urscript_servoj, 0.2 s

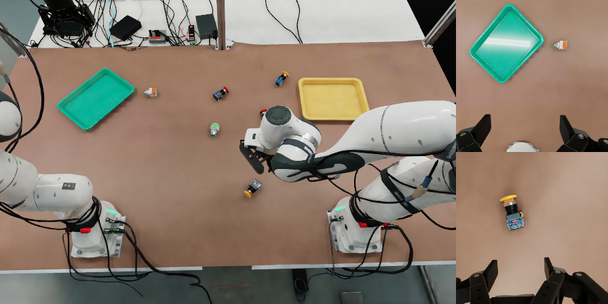R joints 37 -14 29 -154 9 141 -64, 172 -162 156, 2 -1 -100, 84 55 1, 66. L joints 0 -5 -6 -94 2 87 -11, 513 491 484, -5 4 -100, 9 -100 -5, 89. Camera -245 -17 1117, 44 0 -90, -1 -100 -1
servoj([0.6484, -0.2489, 0.5057, -2.6890, 0.1494, 2.4680, -1.1198]) # right
rq_move(65) # right
servoj([-0.0047, -0.0786, -0.1037, -1.6355, 0.0418, 1.5166, -0.1943]) # left
rq_move(0) # left

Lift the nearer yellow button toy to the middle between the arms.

servoj([0.6477, -0.0758, 0.5812, -2.7011, 0.0694, 2.6430, -1.0682]) # right
rq_move(66) # right
